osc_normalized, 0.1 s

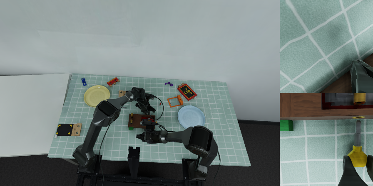R 160 -30 27, 27 0 -96, -3 -100 0, 25. L 323 -27 20, -17 -33 -93, -44 -82 37, 0. Camera -141 30 1025, 53 1 -85, 6 -100 3

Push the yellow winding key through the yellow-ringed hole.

[0.010, 0.002, 0.000, 0.000, 0.000, 0.000, 0.73, 0.000, 0.000, 0.000, 0.000, 0.000, 0.000, 1.00]
